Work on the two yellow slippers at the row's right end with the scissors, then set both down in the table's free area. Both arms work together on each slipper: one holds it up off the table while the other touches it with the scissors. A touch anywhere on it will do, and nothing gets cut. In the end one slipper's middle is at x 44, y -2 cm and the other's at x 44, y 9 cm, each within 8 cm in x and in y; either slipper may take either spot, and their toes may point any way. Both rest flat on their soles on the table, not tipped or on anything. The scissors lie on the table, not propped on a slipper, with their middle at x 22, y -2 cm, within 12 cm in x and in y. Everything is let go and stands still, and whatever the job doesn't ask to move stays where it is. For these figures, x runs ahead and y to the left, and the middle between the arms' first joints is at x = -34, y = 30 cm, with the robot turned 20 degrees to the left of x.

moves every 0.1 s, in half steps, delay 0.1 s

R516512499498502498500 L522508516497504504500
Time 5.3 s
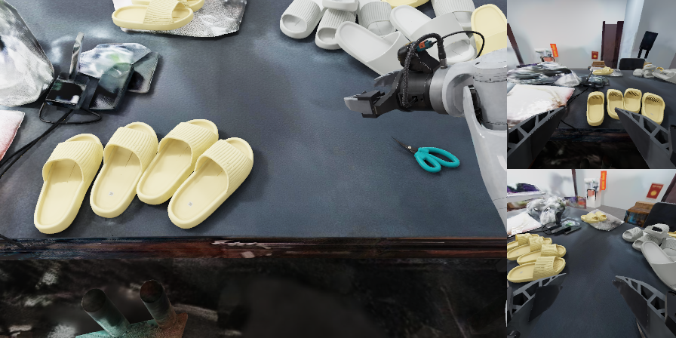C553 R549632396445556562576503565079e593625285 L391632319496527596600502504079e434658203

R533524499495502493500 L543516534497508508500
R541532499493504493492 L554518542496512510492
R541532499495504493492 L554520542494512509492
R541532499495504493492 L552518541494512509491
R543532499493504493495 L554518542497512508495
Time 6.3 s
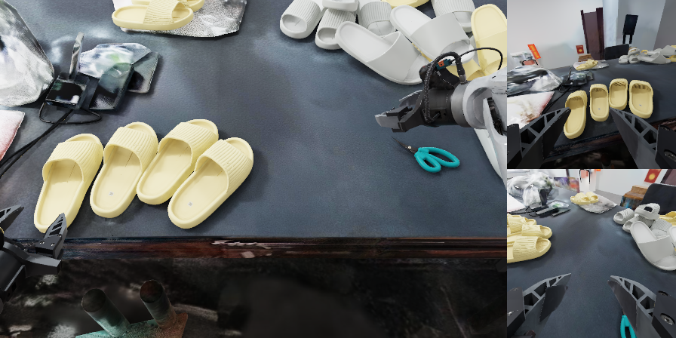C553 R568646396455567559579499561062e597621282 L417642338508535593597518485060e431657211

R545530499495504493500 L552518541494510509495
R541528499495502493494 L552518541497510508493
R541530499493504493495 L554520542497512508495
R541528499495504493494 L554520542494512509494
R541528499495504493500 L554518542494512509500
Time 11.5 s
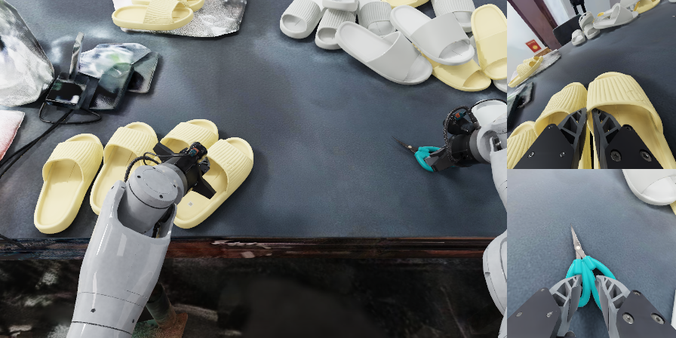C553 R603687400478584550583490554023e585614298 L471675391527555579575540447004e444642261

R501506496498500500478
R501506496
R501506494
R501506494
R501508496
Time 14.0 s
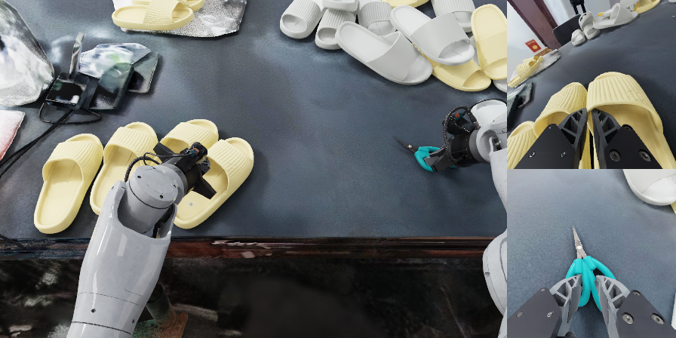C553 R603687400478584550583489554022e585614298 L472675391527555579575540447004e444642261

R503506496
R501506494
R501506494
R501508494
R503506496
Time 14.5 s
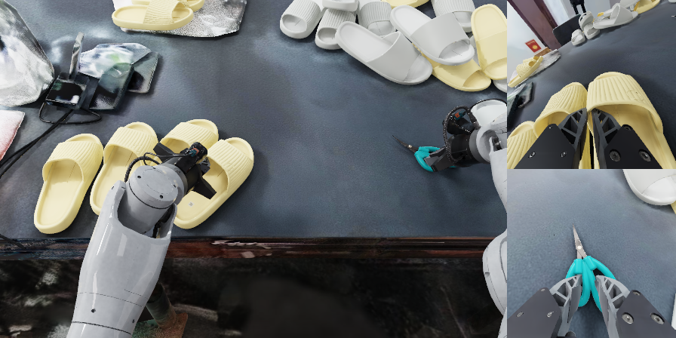C553 R603687400478584550583490554022e585614298 L472675391527555579575540447004e444642261

R503506496
R501506494
R501506494
R501508494
R503508496
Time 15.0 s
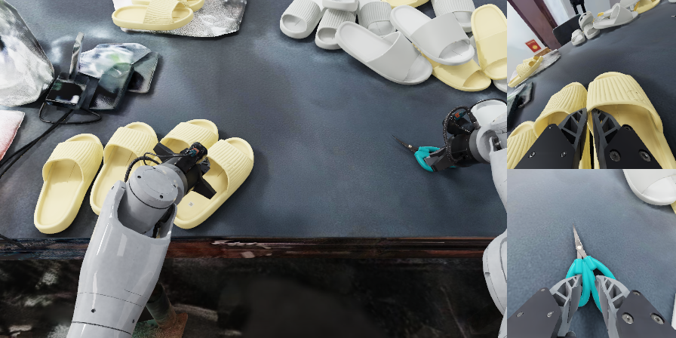C553 R603687400478584550583490554022e585614298 L472675391527555579575540447004e444642261

R503506496
R501506494
R501508494
R501508494
R501506494
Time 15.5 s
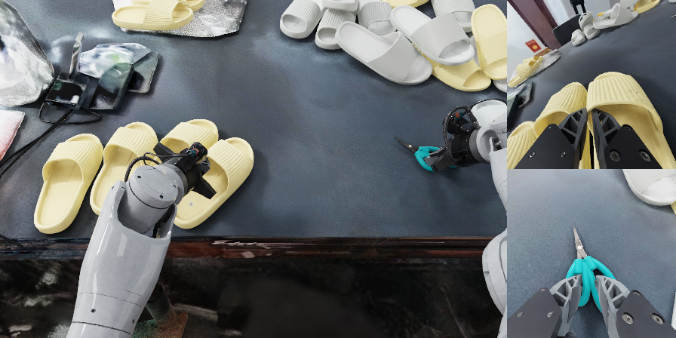C553 R603687400478584550583489554022e585614298 L472675391527555579575540447004e444642261

R501506494
R501508494
R503508496
R491488490 L504486501
R479470482498504500490 L506472501
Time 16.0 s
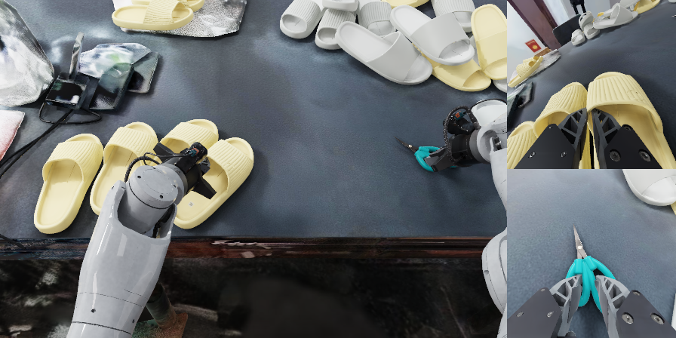C553 R603687399478584549584490554022e586615297 L471675391527556579575539447004e444642261

R462472473500506498490 L517464505
R449484467501506496490 L523466506502498500497
R440490461500504498490 L533470508
R442486462500506500490 L537472508
R441486464500508500490 L535472510502498500497
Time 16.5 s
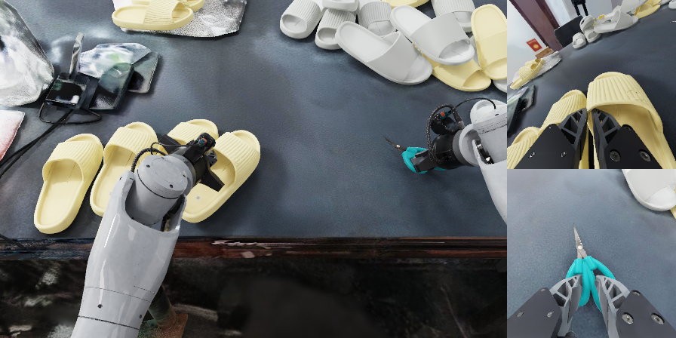C553 R590680392483584551588490547022e596623282 L477668392526556579576539448004e446641262

R435488465500508500490 L535476510
R455494476 L523484506
R457492477500502500490 L519484505500498500497
R450486471500508498490 L523480506
R453490480 L525480506
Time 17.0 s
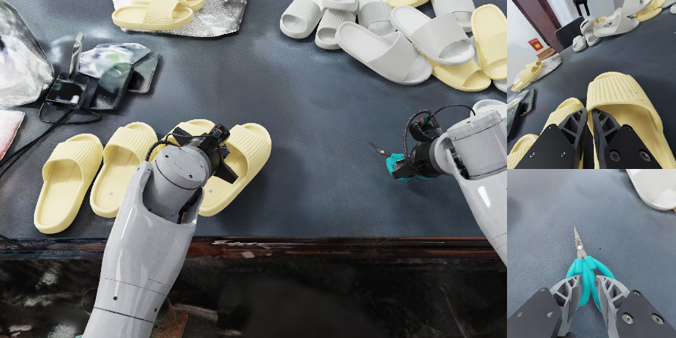C553 R576677386485584553591491541022e598626276 L483664393524556580577539449004e450639265

R465492470499506496490e542442491 L523482506502498500497
R447488463498508498490 L527482507
R464492472 L525482506
R460492473498502498490 L523484508500498500497
R450486469498508498490e510480504 L529482509
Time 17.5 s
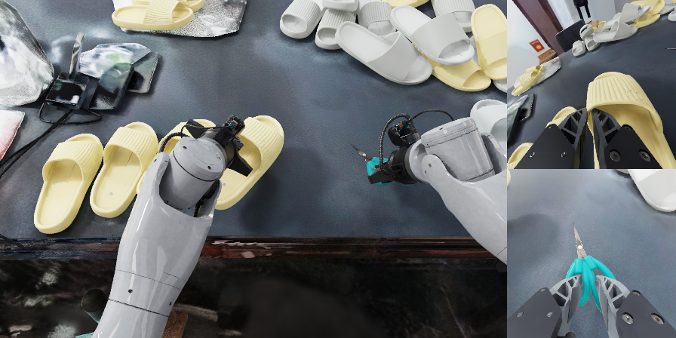C553 R567674380490584553594490534022e603619274 L488661395522556580578539451004e454637267

R459488479 L527482507e504488511
R459482481502502498490 L521484506502498500497e502488511
R450476473502508500490 L525484508
R453484478e501492506 L528484505
R460486483500502500490e500490510 L523484506500498500497
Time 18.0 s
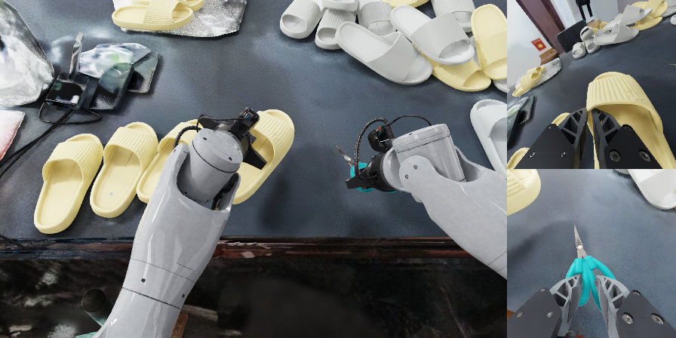C553 R557671374493585553595490529022e603618275 L495657396521555581578539452004e457634269

R465482482500506498490 L521486506
R453482480 L527480507
R471488489502500500490 L511490506
R477490492502502500490e506474513 L508492503502498500497
R477490490e508466515 L510490504
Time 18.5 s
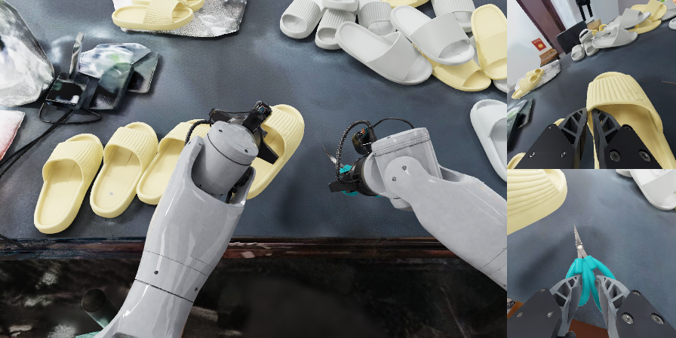C553 R549668370495585553596489525022e602619277 L499655397520556581579540453004e460632270

R485486491500502498490 L516490503e494488509
R483490493 L510492504e490488510
R481492493 L503492505
R485494493e504478511 L508494503500498500497
R485494493500502500490e504472513 L510494504
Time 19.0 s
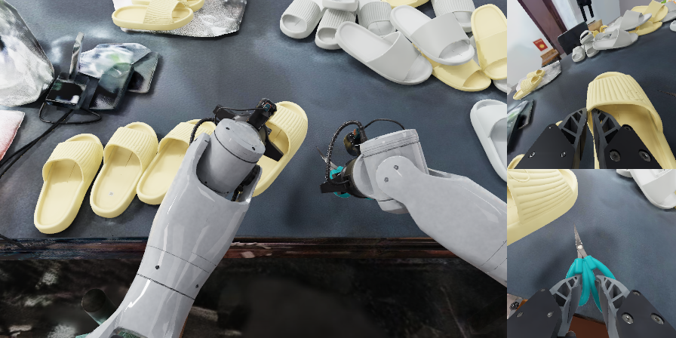C553 R544667368496585553597490524022e603615279 L501653397519555581580540454004e460630272

R491490494 L510492502
R487490496 L506494503
R492494499 L504494503e493492507
R494498499 L504494503e491494507
L498496502
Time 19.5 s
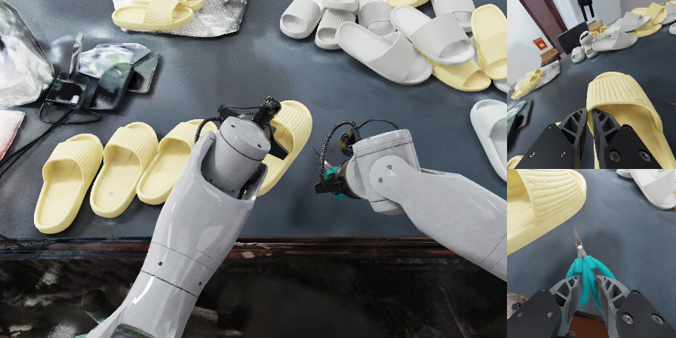C553 R543666367497585553597489522022e603613281 L503653398519555581580539454004e460629272

hold
hold
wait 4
R497500504
R496498510500498498490
R498500512
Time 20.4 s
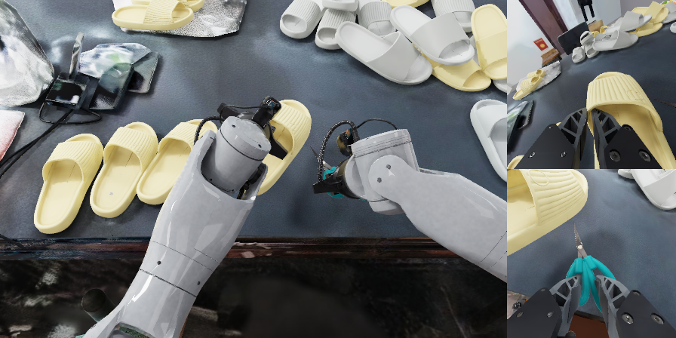C553 R542666367497585553596489524022e602613282 L503652398519555581580539454004e460629273

R498498514
R498500514498500498490e495486517
R500500514e497480518
R501494516
R497496516
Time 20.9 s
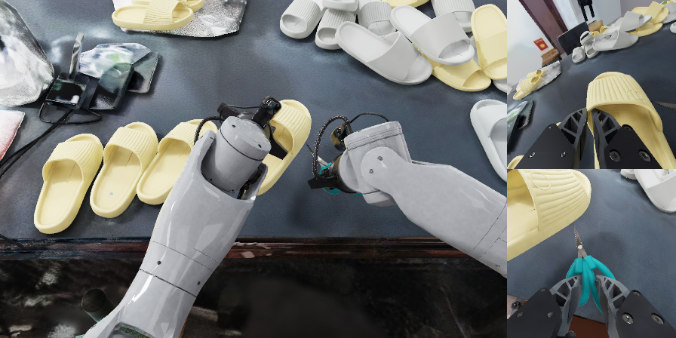C553 R541665370498585553596488524022e600612285 L503652398519555581580539454004e460629273

R497500508
R499502508e498486510
R496500511e496484511
R500500500
R500500500
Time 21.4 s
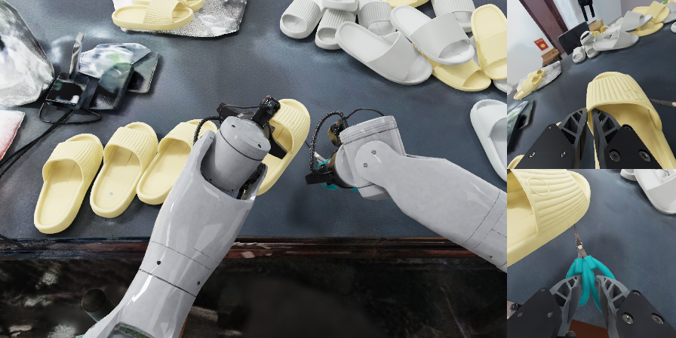C553 R540666372498585552596487524022e599611287 L503652398519555581580540455004e460629273

hold
hold
hold
R510502488
R518500475
R521496471 L500528500
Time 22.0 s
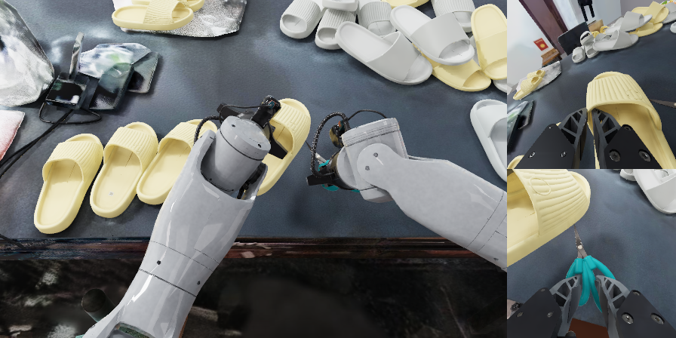C553 R540665370498585553596488524022e601609286 L503652398519555581580539454004e460629272

R518492475 L498558502500502502497
R516490478 L494574499
R513490482 L492562499
R510492490 L496542499499500504497
R505496495 L498534500e491498503
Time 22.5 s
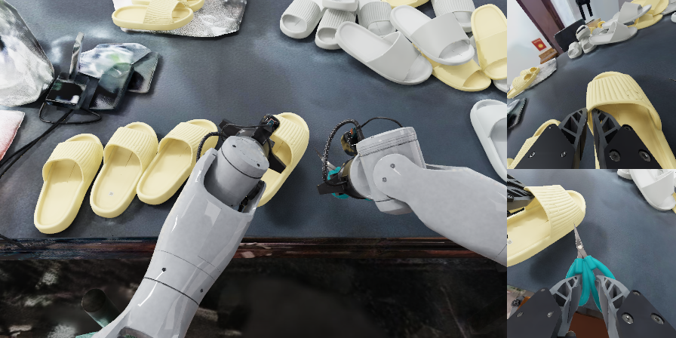C553 R544663365498585553596488524022e605604282 L503664398520555581579540453004e460631271

Re502486502 L496530499e489496504
Re502486502 L489526502
R504498503 L491522503
L494512501
L496510501
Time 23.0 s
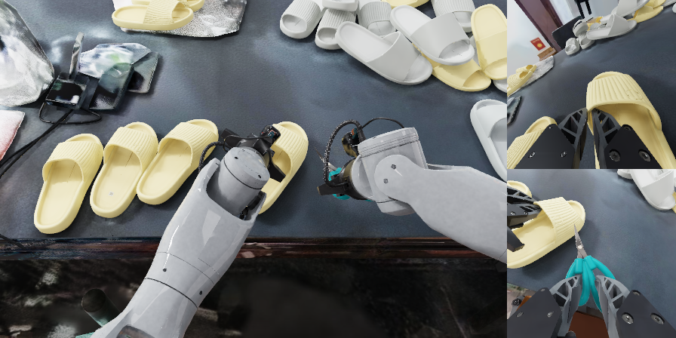C553 R544663365498585552596488524022e606603281 L503671398520556581578541453004e460630272

L496512501
L496516501
L496514501
L496514499
L496510501500498500531e489496504
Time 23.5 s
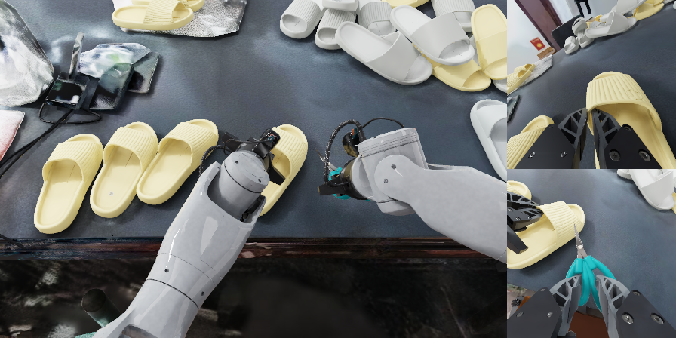C553 R544663365498585553596488524022e606602281 L503673398520555581578541453004e460630272

L496506499500498500531e489494506
L488502502501500504521
L491502503
L493502503
L494504501
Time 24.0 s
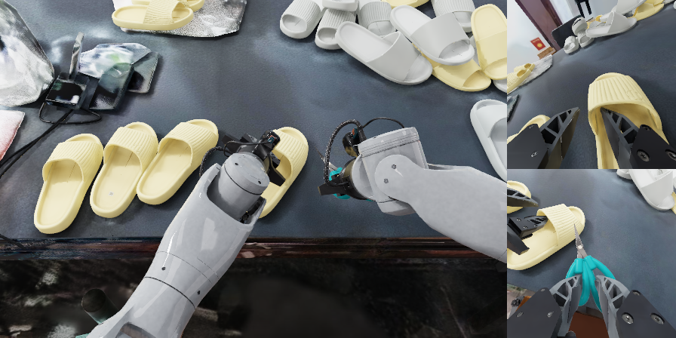C553 R544663365498585553596488524022e606602281 L503674398520555581578541453033e459630272

L496504499
L496502499
L496504499
L496504499
L494506499
L494506499
L494506499
L494506499
L494504499
L496504499
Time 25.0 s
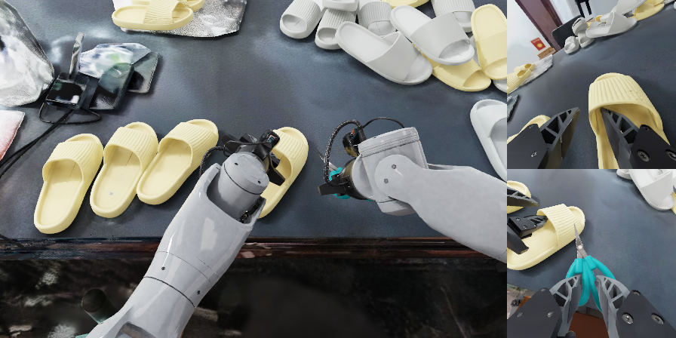C553 R544663365498585553596488524022e606602281 L503674398520555581578541453033e458630272

hold
hold
L493484479
L487466455
L483458455
L484458461502504498500
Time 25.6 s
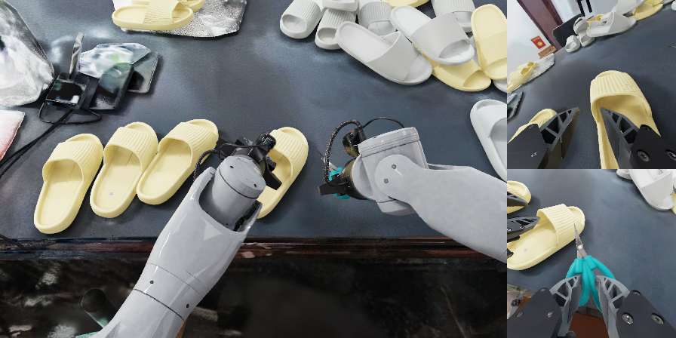C553 R544663365498585553596488524022e606602281 L501670392519556581579541453033e453635269

L472464471
L463468478504502499500
L452478486504504499500
L442486494
L432490505504502501500
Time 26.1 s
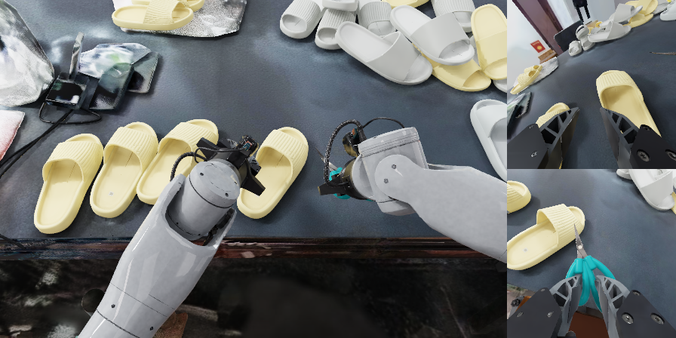C553 R544663365498585553596488524022e606602281 L492663386522555581577541451033e442640263

L432490509506504499500
L425494510
L425494512504502501500
L427492512
L423494511504502501500
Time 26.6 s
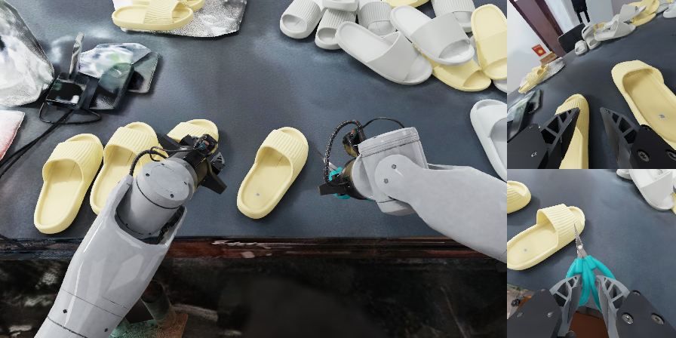C553 R544663365498585553596488524022e606602281 L475662387525552582575542450033e430639260

L425496512
L421498511504502499500
L425496510
L425498510502500500500
L454496508
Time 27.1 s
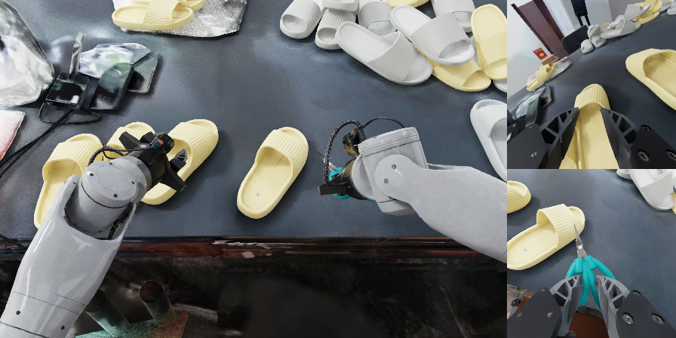C553 R544663365498585553596488524022e606602281 L456662389529549582574543448033e421636258

L460498507502500500500
L466500508
L458500509502500500500
L470498507
L476502510
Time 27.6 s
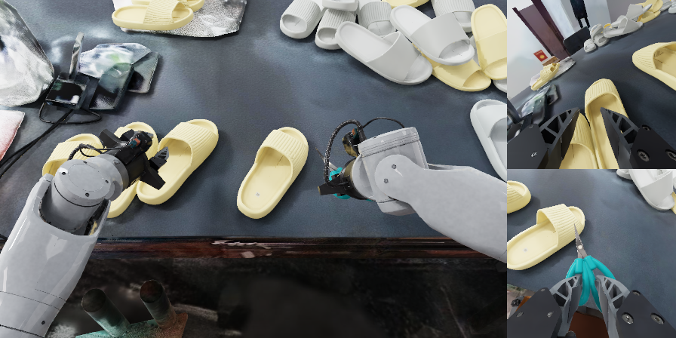C553 R544663365498585553596488524022e606602281 L449662391530548583573544448033e418634258

L484504511
L488504510
L492504509
L492504511502502500500
L490504510
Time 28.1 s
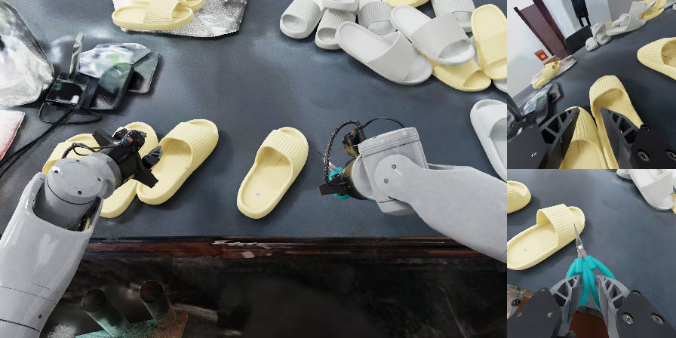C553 R544663365498585553596488524022e606602281 L445664393530547583573544448033e418633260

L491504507
L497500504
hold
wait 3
L504520511
L508538522
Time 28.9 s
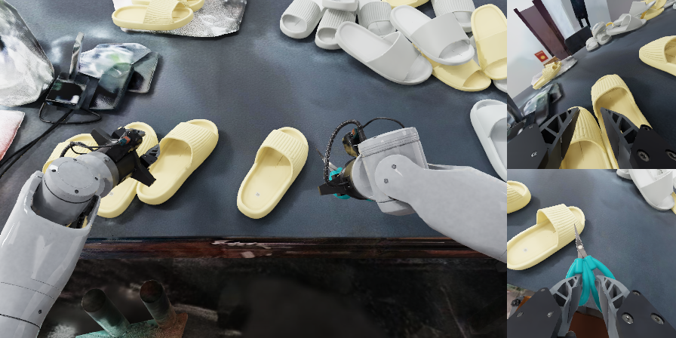C553 R544663365498585553596488524022e606602281 L445665395531547583573545448033e420632262

L508546526498498500500
L506540527
L506532527
L506526527
L503522529
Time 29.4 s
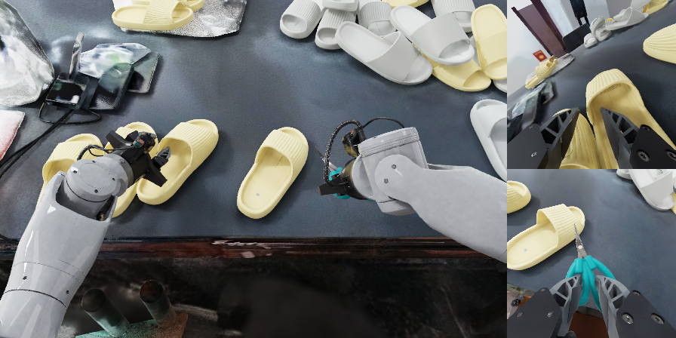C553 R544663365498585553596488524022e606602281 L448675402531547583573544448033e428628269

L503520529
L499512516500496500467
L493504505500496500467
L494502501500498500482
L496504499
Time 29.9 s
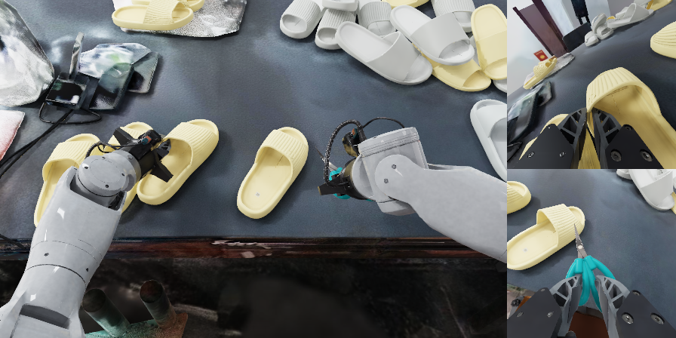C553 R544663365498585553596488524022e606603282 L449677406530547583573544449005e435623275

L496502499
hold
R471496503 L505478497
R442494506500498500490 L513456494
R419494509498494502490 L530440489502496498497
R423494509e455520547 L541438485502494498497
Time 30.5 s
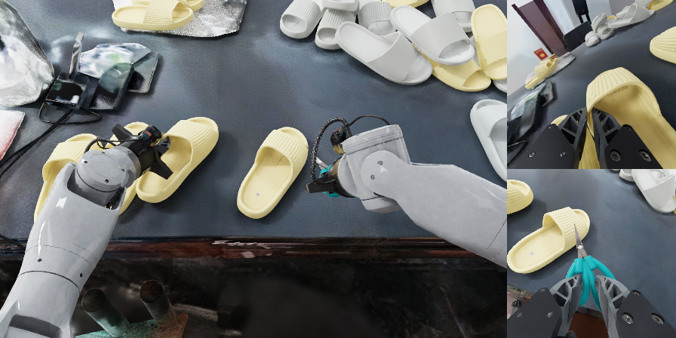C553 R538663366499585552596487524022e602606286 L450672404528548583574544449004e431626272

R421494511500496502490e454512545 L543440483502494498497
R425490512 L539440484502494498497
R452494506 L522462492
R457496505500496502490 L520466491502496498497
R456496507e473492526 L518468487500494500497
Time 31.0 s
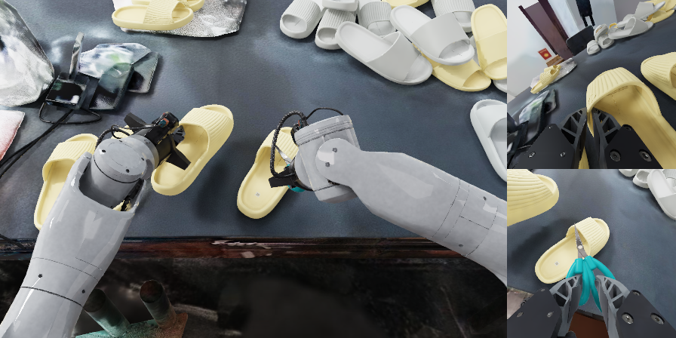C553 R522661368498585552596487526022e591610296 L459661400523548584577544454004e429631267

R451496504e471486528 L528460489502496498497
R473494506 L513476494
R477496502 L511480496
R477498502 L509480495502496500497
R473498502e487484514 L511478496e511510496
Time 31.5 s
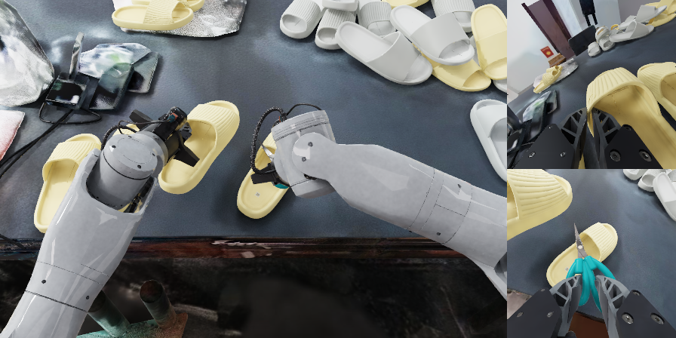C553 R514661369497585552595487527022e586609300 L463654398521548585578544456004e429633266

R479498503500498500490e492478513 L513482494
R485496504 L509486495
R484498501 L507486497500498498497
R484500501 L507486497
R484498501e492484509 L509486497502496500497
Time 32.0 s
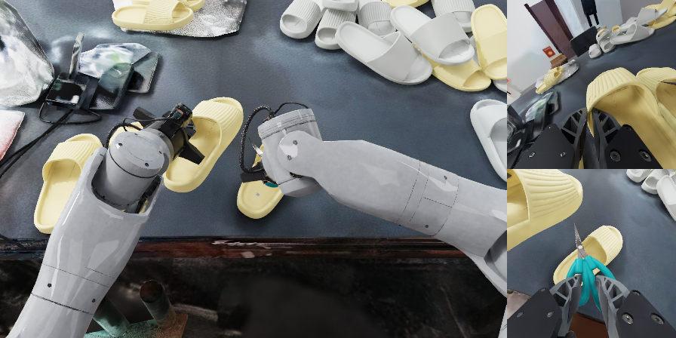C553 R510660370497585552595487528022e583607303 L466651397521548585579544456004e430634266

R488498500e497480508 L505488497
R494496501 L504492499
R496498499 L498496500
R496500497 L498496502
R496500499 L498496502
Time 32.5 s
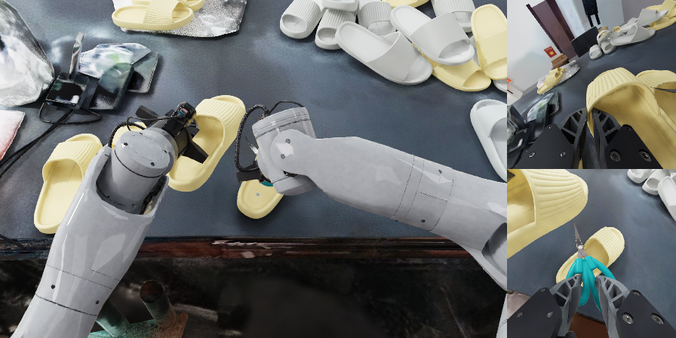C553 R509660370497585552595487528022e582605304 L467650397519547586579544458004e431634266

R496500499 L498496502
R496500497 L498496502
R496502497 L498496502
R496502497 L498496502
R496500497
R496500497
R496500497
R496500497
R496500497
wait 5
R495502505500498502490
R492502509
R496502511
R494502511502498500490
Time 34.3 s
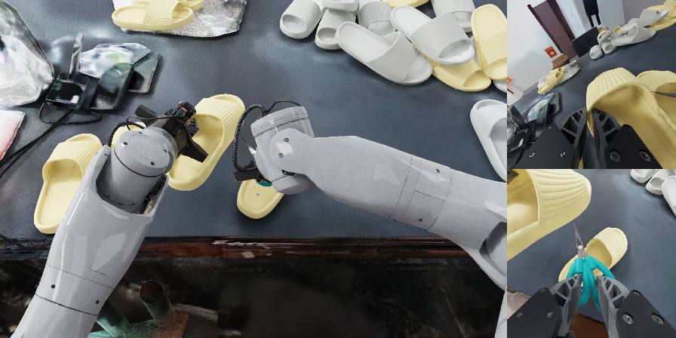C553 R507661371495586552595488529022e581605305 L466650397519547586579544458004e431634266

R492502513
R494504509e495484507
R494502511e492482509
R497498516
R498500510
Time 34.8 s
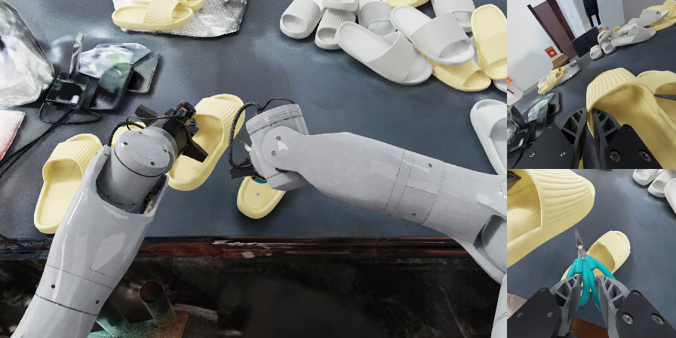C553 R505661373494585552595488530022e579603306 L466650397519547586579544458004e431634266

R496500510
R494500513
R491500515
R500500500
R500500500 L502502498
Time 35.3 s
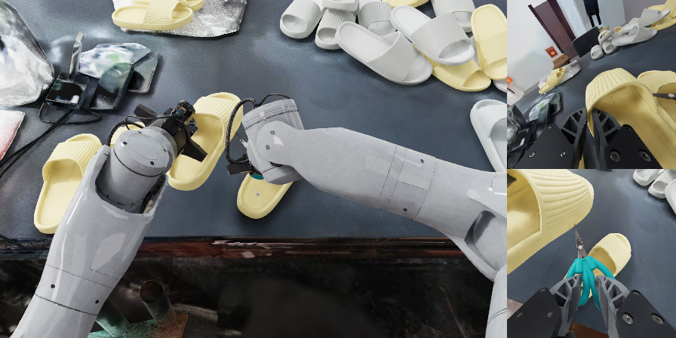C553 R504661375495585552595488530022e578603307 L466650397519547586579545459004e431634266

L502502498
hold
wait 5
R519498483
R536494466
R552498466 L498528500
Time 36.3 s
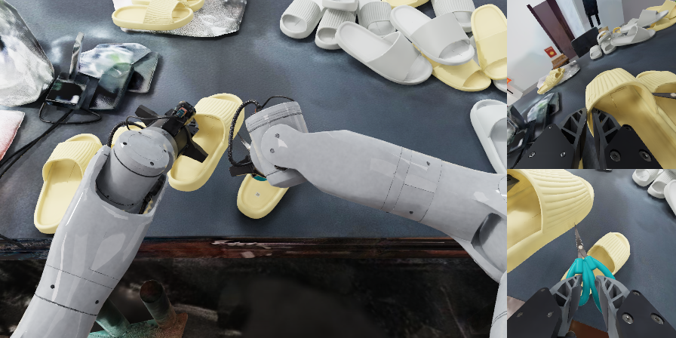C553 R507661372494585552595488530022e581603305 L467650397520547586579544458004e431635266

R559504475 L498554502
R565512485498504498490 L496572499
R567514489 L494568499
R568516491 L494564501
R570518492 L494562501
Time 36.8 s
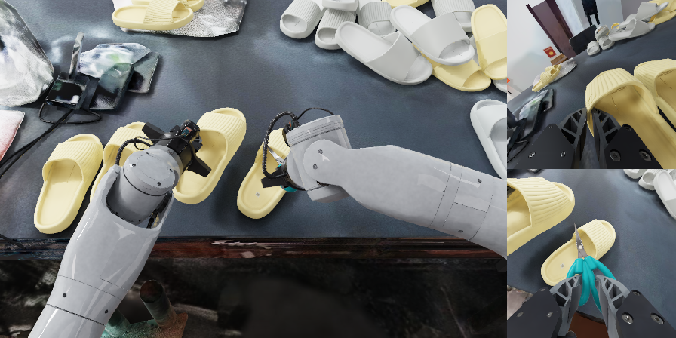C553 R522663368495585552595488529022e593601296 L467664397520546586579544458004e434637264

R570520492 L496554499
R570520492500504500490 L496550499
R573520490 L496542501
R573520490 L494536501
R570520492 L494520501500498500531
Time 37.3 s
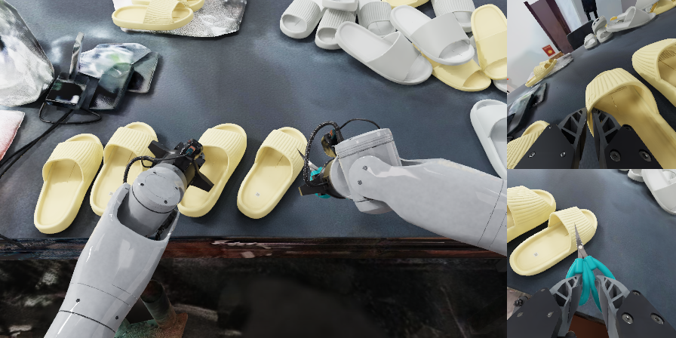C553 R537667367495585553595488528022e602598287 L467675397520547586579544458004e436639263

R570520492498504498490 L494508499500498500531
R571520490 L496504501500500500520
R572518492 L494504501
R574518492 L489492482
R574520492 L486480463
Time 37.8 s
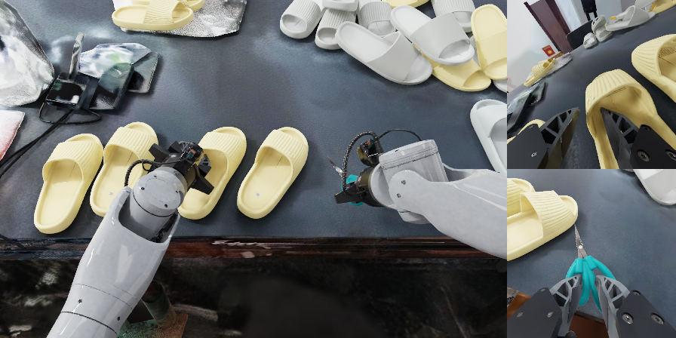C553 R555671366495585553595488528022e609593277 L467675395520547586579544457033e435640261

R574520492498506498490 L483470455
R574520492498506498490 L483462455
R568522493 L479458458502498500500
R566526491 L474460459502496498500
R558528492 L466464460501494496500
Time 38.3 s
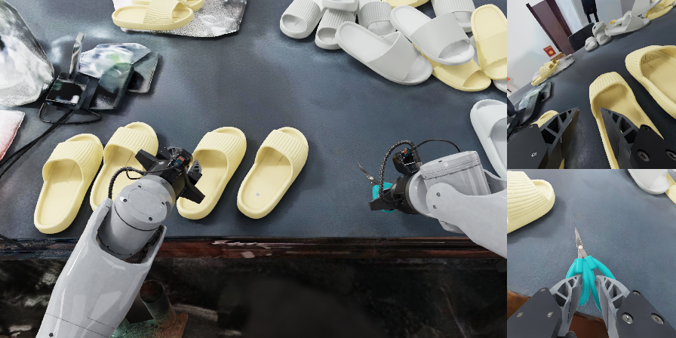C553 R571676364496585552596488526022e613590271 L463666384520546586580544458033e427644252

R554532491 L458466462501494496500
R542534493 L449470465501494496509
R536538492 L443472466501492496509
R521534493 L439476467501490494510e484512463
R513532494 L436478469501490494506e488512462
